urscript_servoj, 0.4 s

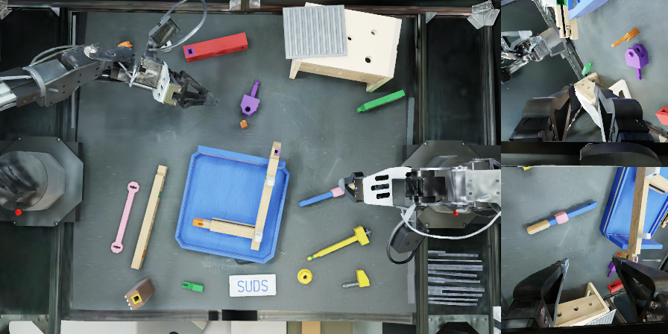R joints 1 -37 50 -1 53 -92, 3 -223 160, 1 39 -92, -8 92 39, 60. L joints 43 0 39 -91 45 56, 165 63 167, -15 -89 -43, 48 31 -82, 23. Camera -4 -1 859, 5 -2 -100, 1 -100 2
servoj([0.0254, -0.6520, 0.8781, -0.0182, 0.9239, -1.6105]) # right
rq_move(0) # right
servoj([0.7582, 0.0042, 0.6863, -1.5949, 0.7884, 0.9767]) # left
rq_move(158) # left

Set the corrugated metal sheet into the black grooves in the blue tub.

servoj([0.7518, 0.2542, 0.6067, -2.0989, 0.8893, 1.1827]) # left
